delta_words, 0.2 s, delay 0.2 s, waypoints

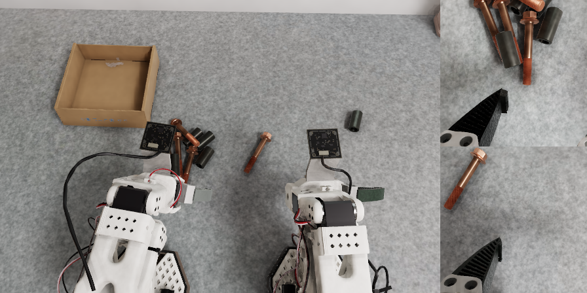R 124 521 182, -2 88 48, 100 2 1, 111. L -79 513 183, 8 90 43, 98 -1 -17, 70. Camera 566, -1 90 44, 100 2 0

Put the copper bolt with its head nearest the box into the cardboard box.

L right 5 up 13 away 41 tipnear 9 ccw 16 tipright 5 close 50
